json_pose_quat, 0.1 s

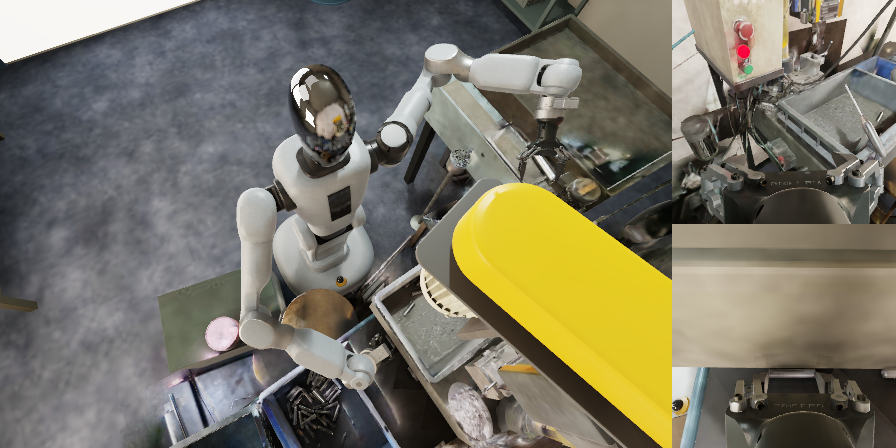R 508 9 -182, -6 57 -82, 99 12 0, 56. L 295 582 293, 71 -39 -58, -49 -87 -2, 102. Camera 449 -196 1212, -32 16 -93, 45 89 0
{"right": {"position": [0.508, 0.009, -0.182], "rotation": [0.221, -0.634, -0.714, -0.199], "gripper": 0.056}, "left": {"position": [0.295, 0.582, 0.293], "rotation": [0.107, 0.858, -0.232, 0.446], "gripper": 0.102}}

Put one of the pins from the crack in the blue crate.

{"right": {"position": [0.508, 0.009, -0.183], "gripper": 0.016}}
